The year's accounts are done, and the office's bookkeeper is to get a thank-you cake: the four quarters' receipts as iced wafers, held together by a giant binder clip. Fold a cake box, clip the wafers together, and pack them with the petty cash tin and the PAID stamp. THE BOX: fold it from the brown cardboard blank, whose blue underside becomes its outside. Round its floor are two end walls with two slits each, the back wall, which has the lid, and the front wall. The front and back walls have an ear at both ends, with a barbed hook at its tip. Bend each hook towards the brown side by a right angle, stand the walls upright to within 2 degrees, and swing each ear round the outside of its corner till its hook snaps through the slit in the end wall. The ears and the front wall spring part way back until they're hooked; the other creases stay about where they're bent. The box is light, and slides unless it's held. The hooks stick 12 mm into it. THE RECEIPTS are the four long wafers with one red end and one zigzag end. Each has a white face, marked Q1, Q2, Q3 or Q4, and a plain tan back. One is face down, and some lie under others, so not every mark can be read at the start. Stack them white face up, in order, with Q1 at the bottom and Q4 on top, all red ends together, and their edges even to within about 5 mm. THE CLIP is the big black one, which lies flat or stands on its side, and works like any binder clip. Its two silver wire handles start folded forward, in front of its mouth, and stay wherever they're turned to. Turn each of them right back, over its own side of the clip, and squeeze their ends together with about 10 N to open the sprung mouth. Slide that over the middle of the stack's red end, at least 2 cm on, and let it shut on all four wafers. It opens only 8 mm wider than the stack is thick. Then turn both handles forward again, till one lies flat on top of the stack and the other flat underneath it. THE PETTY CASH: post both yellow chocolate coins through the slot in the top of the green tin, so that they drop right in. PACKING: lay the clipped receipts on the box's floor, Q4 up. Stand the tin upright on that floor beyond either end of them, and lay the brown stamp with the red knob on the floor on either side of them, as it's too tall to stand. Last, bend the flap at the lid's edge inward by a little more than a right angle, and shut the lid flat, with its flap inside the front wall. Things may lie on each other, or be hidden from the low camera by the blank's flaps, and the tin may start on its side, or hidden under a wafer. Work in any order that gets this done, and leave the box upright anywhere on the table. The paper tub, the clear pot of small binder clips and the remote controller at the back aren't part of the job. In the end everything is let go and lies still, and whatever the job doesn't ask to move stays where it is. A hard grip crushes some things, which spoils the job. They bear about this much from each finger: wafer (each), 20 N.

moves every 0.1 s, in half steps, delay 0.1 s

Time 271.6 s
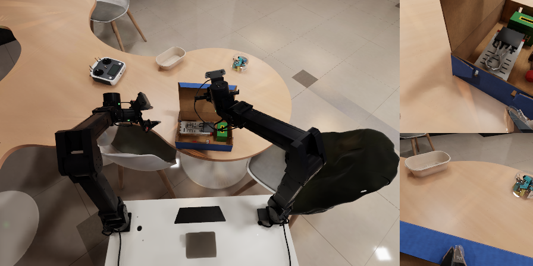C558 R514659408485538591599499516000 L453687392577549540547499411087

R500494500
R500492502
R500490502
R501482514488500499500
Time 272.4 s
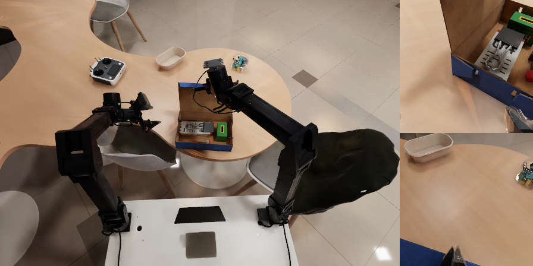C558 R514657416486559580598499518000 L453687392577549540547499411087

R506540532460500493500
R501518486476500496500
R498498446490500499500
R498492420494500498500
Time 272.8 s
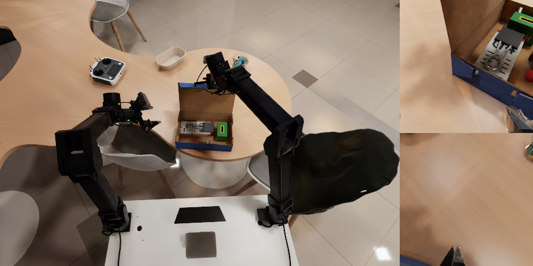C558 R514661415488572569598500518000 L453687392577549540547499411087

R496496417492500497500
R498500422492502499500
R498500440
R498504442496502500500
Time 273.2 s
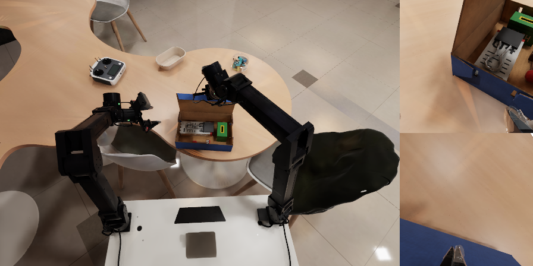C558 R513662400489576564598499518000 L453687392577549540547499411087

R496510438494502500500
R496508448
R496516450494502500500
R496524446494502502500
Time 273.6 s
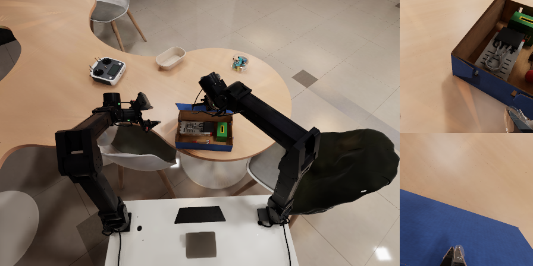C558 R513666389490580560598499518000 L453687392577549540547499411087

R497518456
R497524460496502502500
R495534456494502502500
R495530464
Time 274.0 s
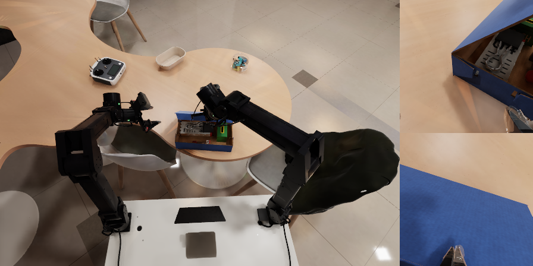C558 R513672379491583555598499518000 L453687392577549540547499411087

R494534468
R494544468
R494536473
R493536481
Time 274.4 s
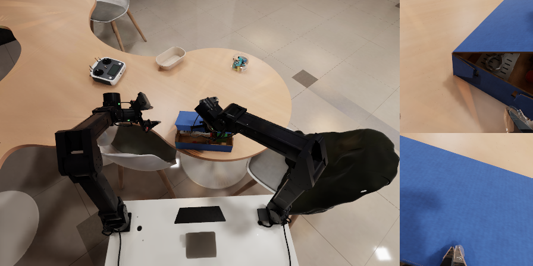C558 R512681373492584554598498518000 L453687392577549540547499411087

R493536483
R493542483
R495524492
R494518498
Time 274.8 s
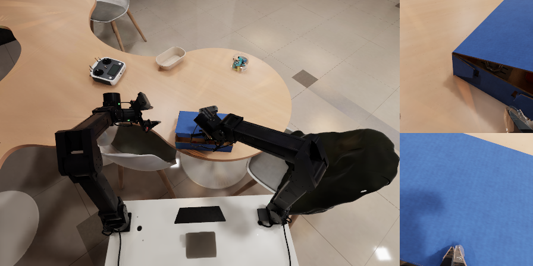C558 R512688370492583555598498517000 L453687392577549540547499411087

R494520500
R496522502
R496516502
R496514504
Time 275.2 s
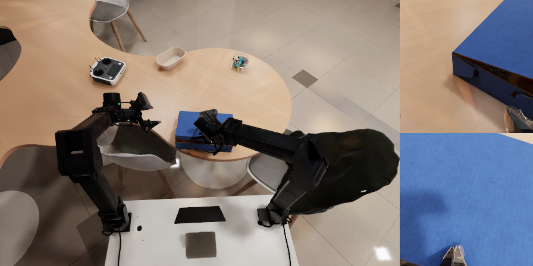C558 R512691369491583555598499518000 L453687392577549540546499411087

R496516504
R496516504
R496516504
R496514504
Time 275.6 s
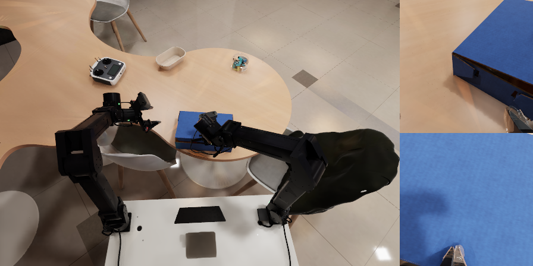C558 R512694368491583554598499518000 L453687392577549540546499411087

R496508506
R496502506
R496500506
R496500506
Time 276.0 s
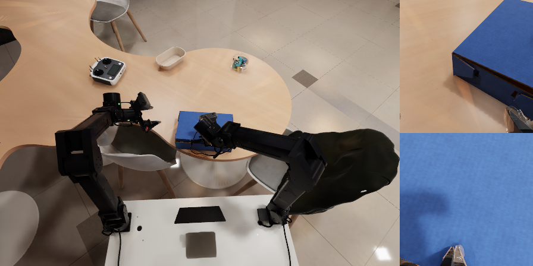C558 R512695368491584554598499518000 L453687392577549540546499411087

R496500506
R496500506
R496498506
R498498504
R498498504
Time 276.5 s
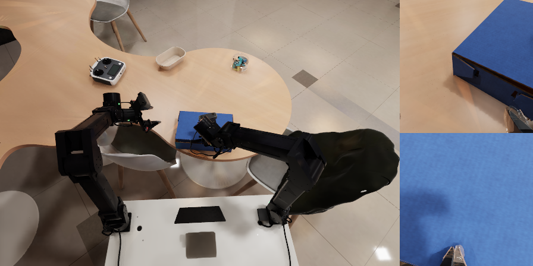C558 R512696369491583555598499518000 L453687392577549540546499411087

R500498502
hold
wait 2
R500508500 L527502512495500508493
R500518500 L555504522493500516493
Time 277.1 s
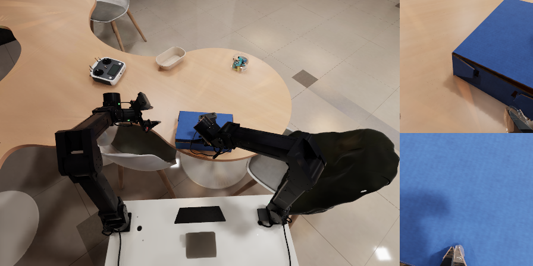C558 R511696369490583555598500518000 L453686393577550540547500411085

R500524500 L570510527490500521486
R502522498 L566514527486498521486
R502518498 L562516528486496521486
R502514498 L562516528486496521486
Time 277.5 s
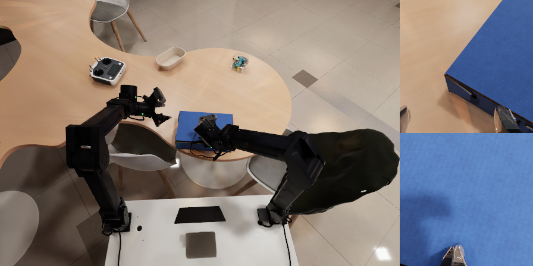C558 R511699369490582556598500517000 L468687398571561535544501410066

R502512498 L562514527486496521486
R502508498 L564514525486498521486
R502508498 L562514525486498523486
R502508498 L562514527488498523486
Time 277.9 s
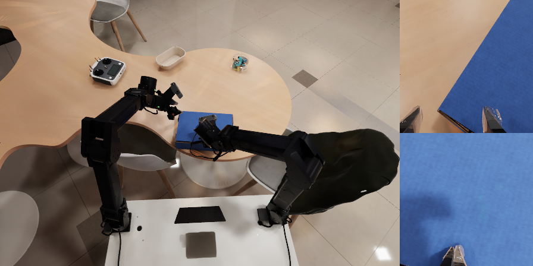C558 R511699369490582556598500517000 L481688404564571530543500410045

R502508498 L562514525488496523486
R502508496 L561514522486496523486
R500508496 L561516522489496517486
R500506496 L559518520493496512486
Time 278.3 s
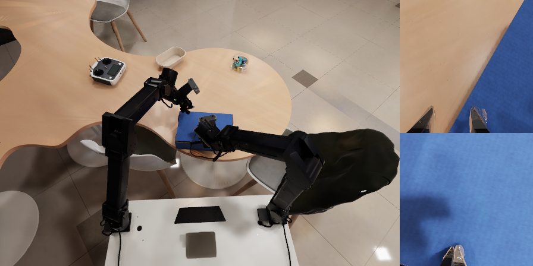C558 R511699369490582557598500517000 L495690410556579526542500409024

R500506496 L559518522495496510486
R497498490 L545538513497496508489
R491488483500500500500 L532562500498496506491
R489480481 L524572500498496504494
